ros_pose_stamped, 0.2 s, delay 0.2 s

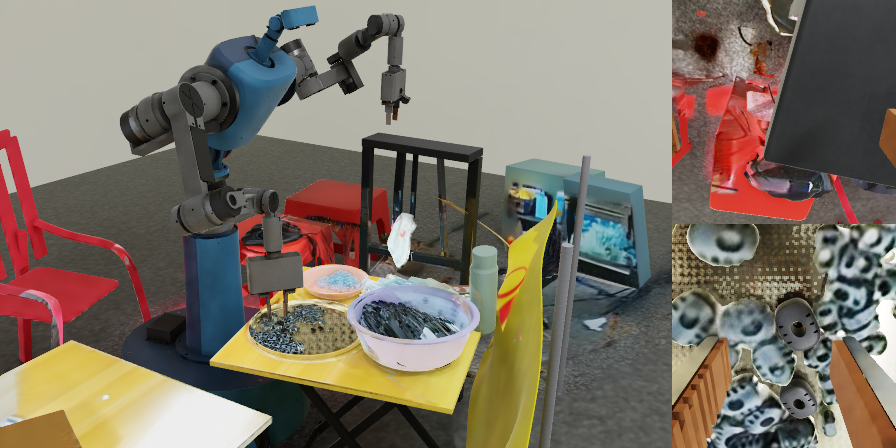R 184 -209 40, 6 -6 -100, 79 61 1, 33. L 276 490 410, -2 -1 -100, 1 -100 1, 68. Camera 905 -1736 895, -32 88 -34, 94 35 0
right_pose: {position: {x: 0.1841, y: -0.2089, z: 0.0401}, orientation: {x: 0.442, y: 0.896, z: -0.012, w: 0.040}}
right_gripper: {position: 0.0333}
left_pose: {position: {x: 0.2759, y: 0.4903, z: 0.4102}, orientation: {x: 1.000, y: 0.004, z: -0.011, w: 0.006}}
left_gripper: {position: 0.0680}

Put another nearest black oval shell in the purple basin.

right_pose: {position: {x: 0.1528, y: -0.1992, z: 0.0365}, orientation: {x: 0.513, y: 0.858, z: -0.014, w: 0.026}}
right_gripper: {position: 0.0323}
left_pose: {position: {x: 0.2757, y: 0.4901, z: 0.4101}, orientation: {x: 1.000, y: 0.004, z: -0.011, w: 0.007}}
